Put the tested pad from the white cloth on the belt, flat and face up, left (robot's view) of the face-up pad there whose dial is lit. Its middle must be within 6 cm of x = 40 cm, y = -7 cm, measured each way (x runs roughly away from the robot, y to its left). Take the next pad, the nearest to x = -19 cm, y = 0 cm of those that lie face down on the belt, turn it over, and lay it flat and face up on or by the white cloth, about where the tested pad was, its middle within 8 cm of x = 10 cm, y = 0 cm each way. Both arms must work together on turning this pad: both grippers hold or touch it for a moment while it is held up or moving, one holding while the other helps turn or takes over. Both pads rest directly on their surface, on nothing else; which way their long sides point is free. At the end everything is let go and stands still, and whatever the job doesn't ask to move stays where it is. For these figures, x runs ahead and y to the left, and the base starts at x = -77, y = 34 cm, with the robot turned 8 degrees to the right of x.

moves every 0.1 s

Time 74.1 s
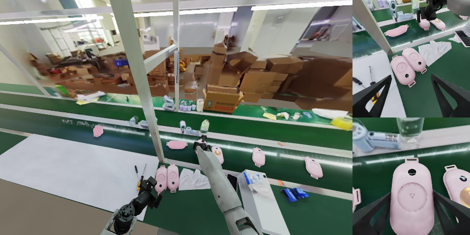C542 R555702369519580557595501468088e564653231 L472673288543563565583500445089e425630147 E500542

R502514502
R499509502500498500490
R499505502
R501505502
R503507501
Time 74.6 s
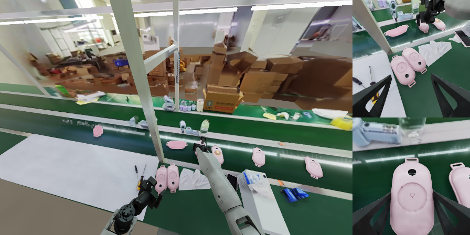C542 R554706369518580558595501469088e565653232 L472673288543563565583500445089e425630147 E500542

R502507501
R501504501
R500502502
R500502502
R500502501
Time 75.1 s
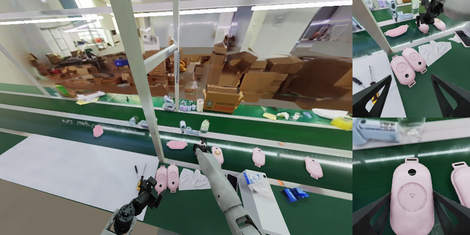C542 R554708369518579558595501469088e565653232 L472673288543563565583500445089e425630147 E500542

hold
hold
hold
R501501500500500500514
hold
hold
